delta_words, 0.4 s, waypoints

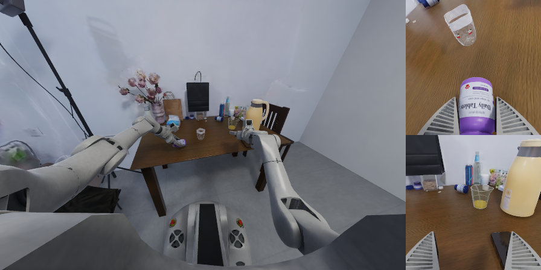R 274 418 761, 3 39 92, 100 -1 -3, 119. L -184 519 767, 40 76 52, 50 30 -81, 60. Base. Camera 575, 0 50 86, 100 0 0

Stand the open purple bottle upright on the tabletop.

R tipaway 0 open 1 L right 14 up 30 away 7 tipaway 5 cw 16 tipleft 18 close 8 B500500500
